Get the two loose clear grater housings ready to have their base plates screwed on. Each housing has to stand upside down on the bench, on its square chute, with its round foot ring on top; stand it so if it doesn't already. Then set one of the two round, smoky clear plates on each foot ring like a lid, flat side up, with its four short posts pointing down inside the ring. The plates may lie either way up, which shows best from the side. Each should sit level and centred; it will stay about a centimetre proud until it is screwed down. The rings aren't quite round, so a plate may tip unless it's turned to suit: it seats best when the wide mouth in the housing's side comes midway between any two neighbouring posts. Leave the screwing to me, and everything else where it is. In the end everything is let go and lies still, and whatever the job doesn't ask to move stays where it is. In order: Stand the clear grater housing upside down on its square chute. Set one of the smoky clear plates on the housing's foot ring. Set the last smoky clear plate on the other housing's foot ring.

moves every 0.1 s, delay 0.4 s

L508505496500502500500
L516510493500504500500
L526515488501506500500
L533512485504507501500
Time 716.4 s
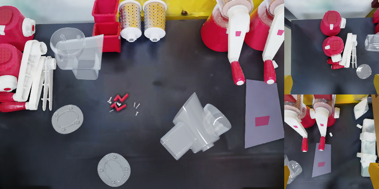C568 R591603323499588547600502497093 L411603321500588547600500500093

L531508485507506501500
L530508487507505501500
L530510489507505501500
L532513489506505501500
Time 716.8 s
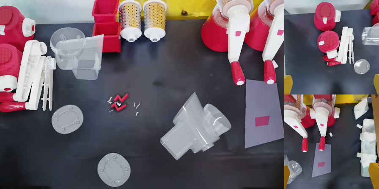C568 R591603323499588547600502497093 L417609319504590543600499494093

L522508494506502500500
L521507494506501500500
L524508494506502499500
L531513490506504500500
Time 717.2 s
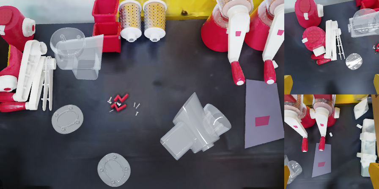C568 R591603323499588547600502497093 L429615312508589544598500483093

L522507493506502499500
L521506494506501499500
L524507494507501499500
L531513490506504499500
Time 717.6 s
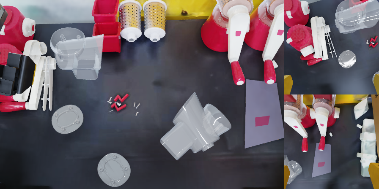C568 R591603323499588547600502497093 L439621308511589544597501474093

L523509494506502498500
L521507496506500498500
L525507496507501497500
L532511491506503498500
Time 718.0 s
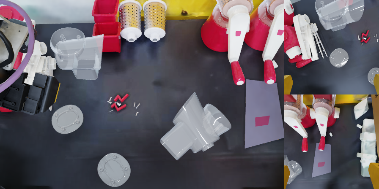C568 R591603323499588547600502497093 L448626304514589544594502466093

L524508495505501497500
L525508497506500497500
L528511496505501498500
L534516492505504499500
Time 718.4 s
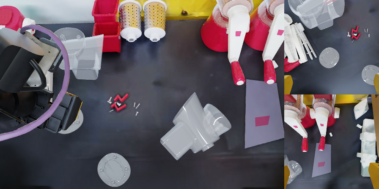C568 R591603323499588547600502497093 L457632299516588544591503459093

L527511496504502498500
L527510497505501497500
L530510496505502497500
L536515492505505498500
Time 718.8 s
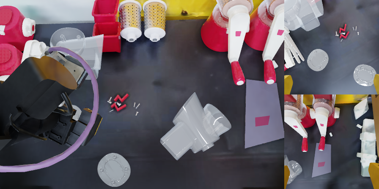C568 R591603323499588547600502497093 L466636295520588544588504452093

L528512495504503498500
L528511496505502497500
L531511495505503496500
L537516490505505497500
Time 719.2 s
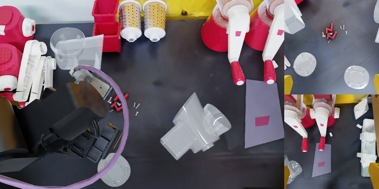C568 R591603323499588547600502497093 L475642291522587543584505446093

L529512494504504498500
L529511495504503497500
L532511494504504496500
L536514491504505497500
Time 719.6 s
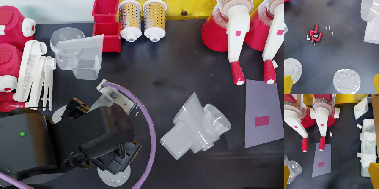C568 R591603323499588547600502497093 L484648287525587543580506440093

L530511493504504497500
L527508496504503497500
L525504499504502496500
L524505499504503496500
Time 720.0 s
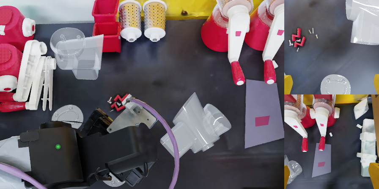C568 R591603323499588547600502497093 L493653284528587541575507434093

L522503500504503496500
L520499500504502496500
L517499500504502497500
L515499501504502498500
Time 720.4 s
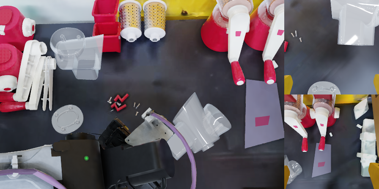C568 R591603323499588547600502497093 L499659281529587540571508430093

L515498503503502498500
L515498503504502497500
L516498503504502497500
L514496503503502497500
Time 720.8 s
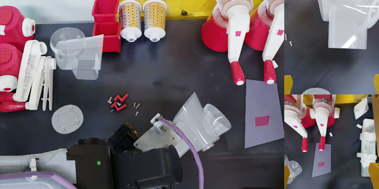C568 R591603323499588547600502497093 L503662280531586540570507429093

L512495503503502498500
L510493503503501498500
L509493503503501498500
L509493503503501498500
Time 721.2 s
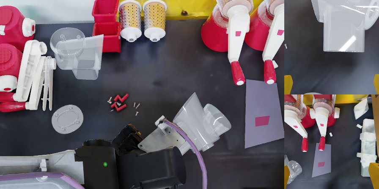C568 R591603323499588547600502497093 L505664280532586540569507428093

L509493503503501497500
L508493502503501498500
L506494502
L503496501
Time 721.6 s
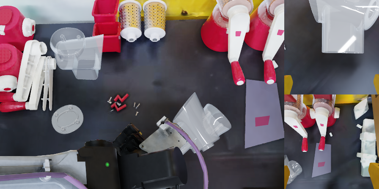C568 R591603323499588547600502497093 L505664280532586540569508428093

hold
hold
hold
hold
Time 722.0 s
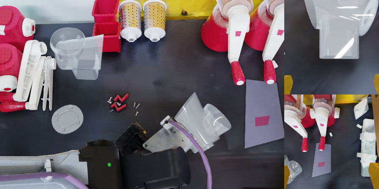C568 R591603323499588547600502497093 L508663280534584541568508427093

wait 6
L502504501
L506506501
L511510503499502500500
L516512505
L519511508500502497500
L521511508499503496500
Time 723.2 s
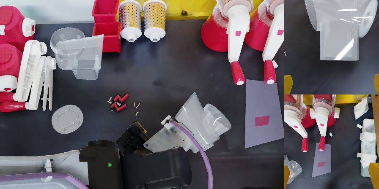C568 R591603323499588547600502497093 L508663280534584542568509427093

L519511510499502496500
L517511510498501496500
L515507508498501496500
L515505506498501496500
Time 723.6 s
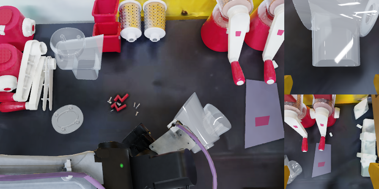C568 R591603323499588547600502497093 L510668281532585542566511426093

L514503506498501496500
L513504506498501496500
L511505506497500497500
L509503505497500497500
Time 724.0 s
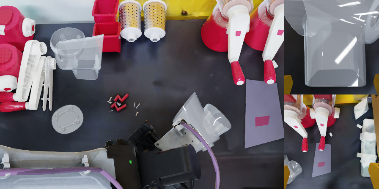C568 R591603323499588547600502497093 L512673283533585542566512425093

L509504504497500497500
L509504504498501497500
L509504504498501497500
L507503504497501498500
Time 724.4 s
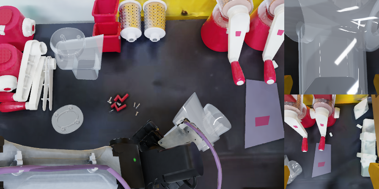C568 R591603323499588547600502497093 L514675285533584542566511425093

L506501503497500498500
L506500502497500498500
L506499502497500498500
L505500501497500498500
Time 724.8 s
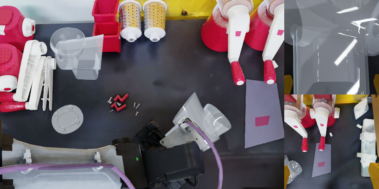C568 R591603323499588547600502497093 L515676285534584542565511425093

L504500501
L502501501
hold
hold
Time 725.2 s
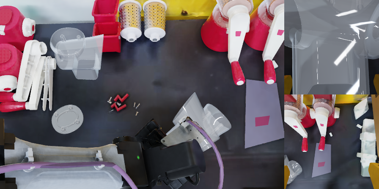C568 R591603323499588547600502497093 L516676286535584541566510425093

hold
hold
hold
hold
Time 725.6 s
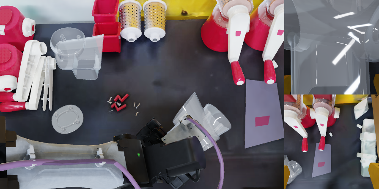C568 R591603323499588547600502497093 L517676286535585540566508425093

L500500500501500500460
L500499500501500500460
L500500500501500500469
L499500500501500500485
L499500500501500500485
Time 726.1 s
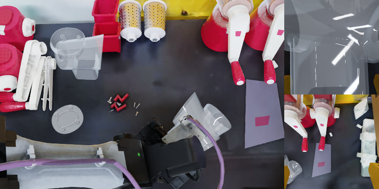C568 R591603323499588547600502497093 L517676286536585540566508425084

L499500500501500500485
R494500497500499503500 L499494500
R488501494499498506500 L499488500
R475501488499496513500 L499476500501501500490
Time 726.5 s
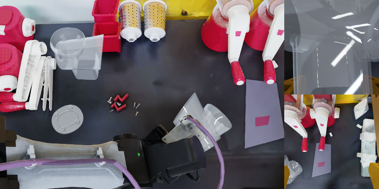C568 R591603323499588547600502497093 L517676286536585540566507425059

R464502481498494518500 L499465500502502499490
R454502475498492523500 L496453502503506497490
R448499471498491526500 L493443505505510494490
R457498476498493522500 L494451505505509494490
R457498476498493522500 L487456508506512494490
R455499476497493523500 L479463508506515496490
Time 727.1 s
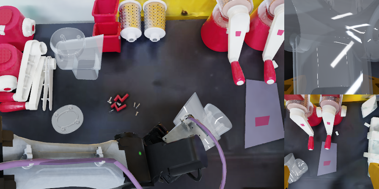C568 R587604322491588546599511500093 L517674286535585540565509424059

R459499478497493521500 L477472506505514497490
R459496478498493522500 L475467508506516495490
R458496478498493522500 L476466508507519494490
R460496478498493521500 L477469507506518494490
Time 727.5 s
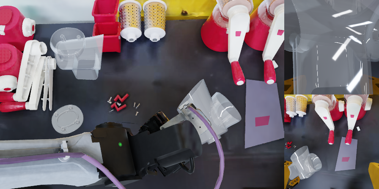C568 R576606316472585544596529506093 L516660289544580541558509419059

R458494480499493522500 L477466507507519493490
R458492482500493523500 L478465504507521492490
R461492484500493522500 L479470502506521493490
R461490484501494522500 L477469501507522493490
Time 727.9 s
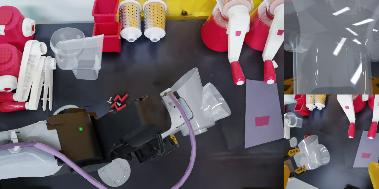C568 R565608310455580539589545509093 L507652294551576540549512414059

R460489483501494523500 L477468500507524493490
R462490484501494522500 L479472497506522494490
R461489484501493524500 L479469496506522493490
R459488486501493525500 L481466494506523493490
